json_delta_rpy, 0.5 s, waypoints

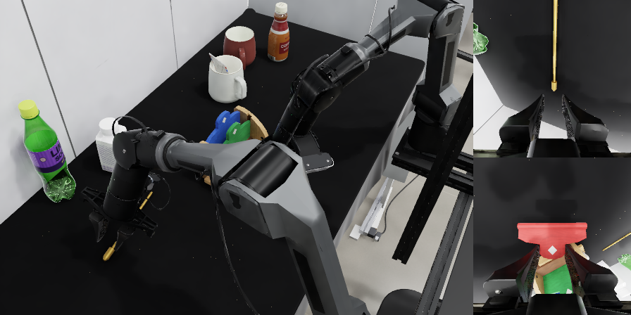R 248 19 76, 26 8 -96, 54 82 21, 43. L 440 307 56, 22 31 -93, -96 -11 -27, 30. Camera -2 635 787, 33 -61 -72, -88 -48 0

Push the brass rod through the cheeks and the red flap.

{"right": {"position": {"x": 19.7, "y": -23.4, "z": 16.0}, "rotation": {"roll": -14.9, "pitch": -14.6, "yaw": 13.1}, "grip": 0.00}, "left": {"position": {"x": 0.0, "y": -0.1, "z": 0.0}, "rotation": {"roll": 0.1, "pitch": 0.1, "yaw": 0.0}}}
